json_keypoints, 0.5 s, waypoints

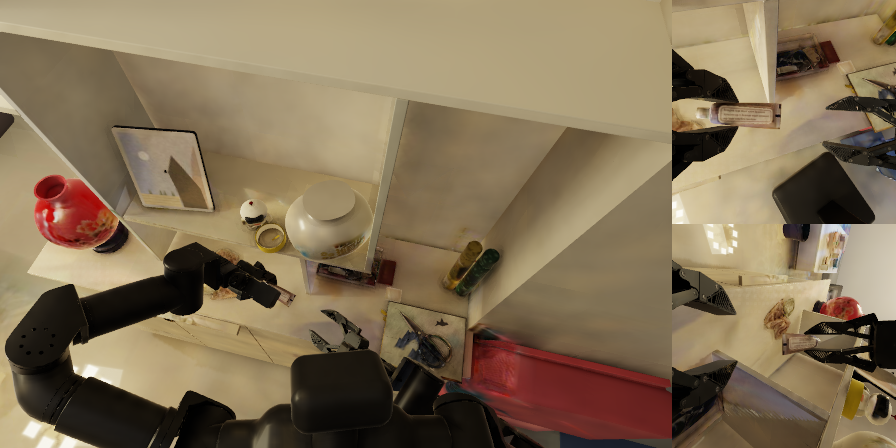R 314 41 151, 64 68 -36, 77 -54 33, 59. L 397 180 216, 17 -29 -94, -82 49 -30, 30. Camera 12 -1 1268, 49 -1 -87, -2 -100 0
{"right": {"points": [237.6, -40.8, 194.5, 283.3, 62.3, 137.7, 344.3, 19.5, 164.0]}, "left": {"points": [375.8, 214.9, 328.7, 376.0, 192.0, 208.2, 417.2, 167.2, 223.6]}}

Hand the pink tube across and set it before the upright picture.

{"right": {"points": [231.4, -50.2, 194.9, 277.3, 52.8, 137.6, 338.7, 9.3, 164.4]}, "left": {"points": [397.9, 261.5, 367.9, 402.0, 231.9, 250.2, 433.2, 216.5, 260.8]}}
